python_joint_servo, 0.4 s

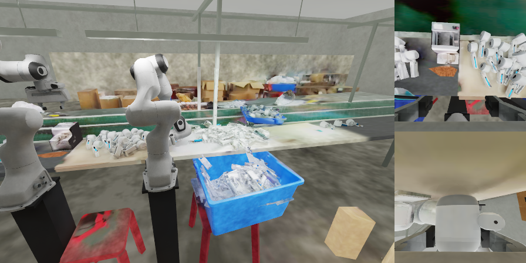R joints 14 41 -33 -141 64 80 41, 279 -253 57, -26 95 -18, -97 -25 3, 54. L joints 0 -38 1 -158 -1 120 44, 336 298 314, 1 -2 -100, 3 -100 2, 78. Camera -804 -339 559, 91 -19 -37, -20 -98 0
right.servo_j([0.246, 0.708, -0.575, -2.453, 1.109, 1.398, 0.710])
right.gripper.move(0.054)
left.servo_j([-0.007, -0.661, 0.011, -2.749, -0.019, 2.099, 0.771])
left.gripper.move(0.078)

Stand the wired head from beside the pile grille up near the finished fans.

right.servo_j([0.238, 0.734, -0.563, -2.438, 1.118, 1.397, 0.697])
right.gripper.move(0.049)
